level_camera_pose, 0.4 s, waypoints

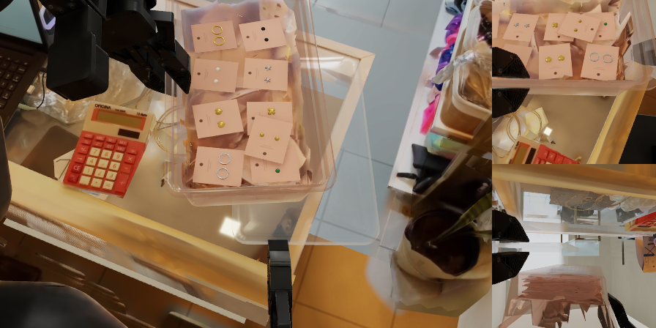R 48 650 182, 0 6 100, 0 -100 6, 12. L -84 534 373, 37 93 2, -93 37 -6, 12. Camera 731, 1 90 43, 100 -1 0
R512663296500506600500400506012 L479633343537593502407537494012

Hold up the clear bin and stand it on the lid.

R501666298497506600500400506000 L479633343537593502407537494000
